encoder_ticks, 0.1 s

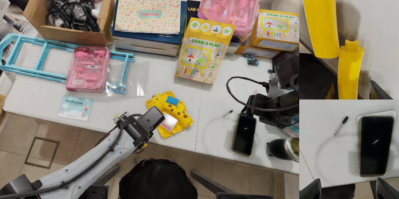R joints 6 99 90 -81 0 24, 312 -279 155, 0 1 -100, -32 -95 -1, 61. L joints -43 104 63 -50 0 -87, 224 105 20, -1 2 -100, 70 -72 -1, 40. Camera 198 62 659, 28 1 -96, 6 -100 1
2111,3176,3068,1132,2045,2321,61,1562,3228,2765,1475,2044,1060,40

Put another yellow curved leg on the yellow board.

2111,3176,3068,1132,2045,2321,61,1562,3228,2765,1475,2044,1060,0
